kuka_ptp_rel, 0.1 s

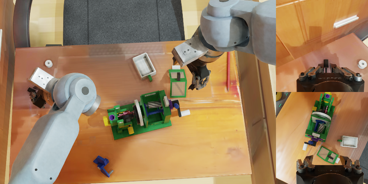R joints 29 50 -89 94 17 -18 -46, 445 -135 156, 2 17 -99, 88 46 9, 72. L joints 46 -80 -2 -75 -66 -3 -79, 475 288 11, 31 54 -79, 87 -49 0, 18. Camera 102 -2 1099, 31 -2 -95, -5 -100 0

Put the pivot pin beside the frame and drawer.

R: GRIP(72.0)
L: PTP_REL {A1 -0.30, A2 0.30, A3 0.41, A4 0.09, A5 -0.58, A6 -0.10, A7 -0.18}
L: GRIP(2.4)
